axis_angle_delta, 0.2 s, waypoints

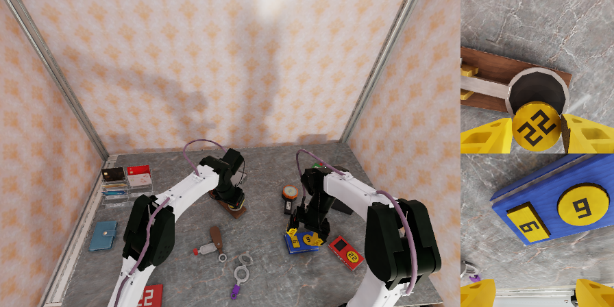R 250 -234 84, -29 26 -92, -41 -90 -12, 59. L 409 -20 70, 13 -23 -96, -56 -82 12, 35. Camera -49 8 800, 69 -3 -72, -6 -100 -1

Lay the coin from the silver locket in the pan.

right position: 0.0 0.0 0.0; rotation: 0.44 -0.26 0.86 0.1; gripper: 5.8
left position: 0.9 -0.9 0.8; rotation: -0.62 -0.77 -0.16 3.1; gripper: 3.0
